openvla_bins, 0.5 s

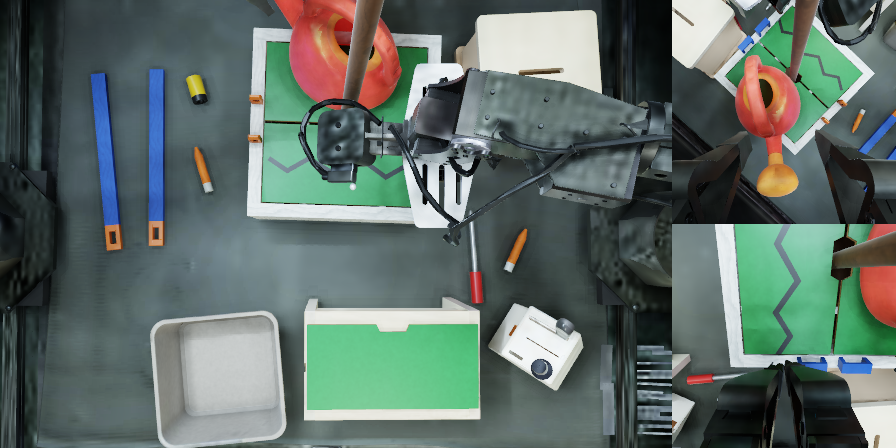R 99 -68 547, -1 3 100, 2 -100 3, 0. L -40 -215 427, 20 25 95, -74 67 -2, 57. Camera 701, 3 -3 -100

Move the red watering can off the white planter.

128 128 129 128 128 128 0 136 124 132 125 127 119 223
